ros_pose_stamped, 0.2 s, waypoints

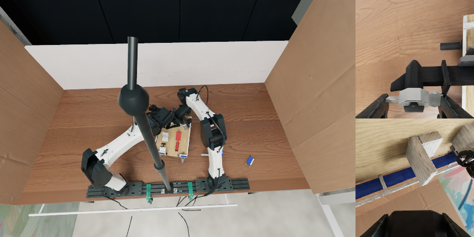R 309 -5 183, -34 71 -62, -90 -5 43, 49. L 298 93 234, 62 26 -74, -10 -91 -41, 48. Camera -149 -35 1010, 51 -3 -86, -5 -100 0
right_pose: {position: {x: 0.3095, y: -0.0049, z: 0.1827}, orientation: {x: -0.591, y: 0.680, z: 0.418, w: 0.117}}
right_gripper: {position: 0.0492}
left_pose: {position: {x: 0.2982, y: 0.0929, z: 0.2342}, orientation: {x: -0.926, y: 0.117, z: -0.311, w: 0.181}}
left_gripper: {position: 0.0476}

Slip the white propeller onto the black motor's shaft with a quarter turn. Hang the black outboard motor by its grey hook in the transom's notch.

right_gripper: {position: 0.0053}
left_gripper: {position: 0.0085}
